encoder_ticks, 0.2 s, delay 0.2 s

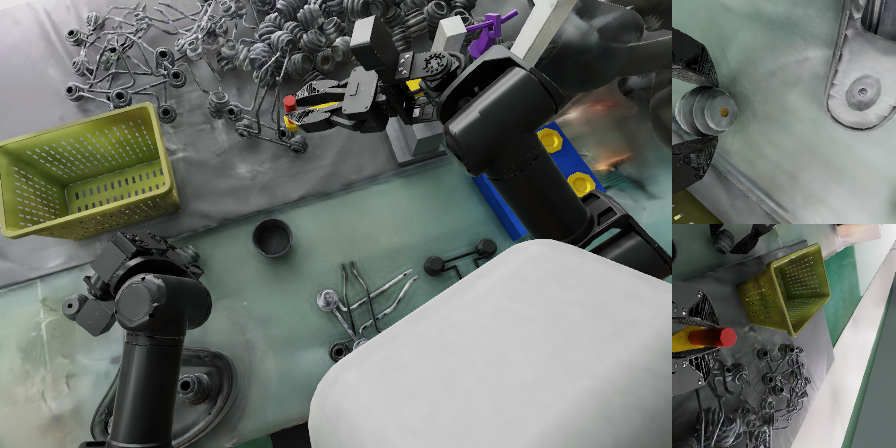R joints -28 -18 23 -111 -5 57 46, 540 9 254, 43 74 -51, 87 -50 0, 19. L joints -7 26 -18 -103 127 -56 75, 422 289 22, 22 -9 -97, 81 57 14, 49. Camera 152 58 894, 27 -9 -96, -30 -95 0
1734,1847,2312,787,1992,2696,2567,19,1971,2340,1848,876,3498,1411,2900,49

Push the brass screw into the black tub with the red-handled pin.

1692,1850,2304,745,1983,2778,2581,0,1955,2380,1829,804,3454,1357,2993,7
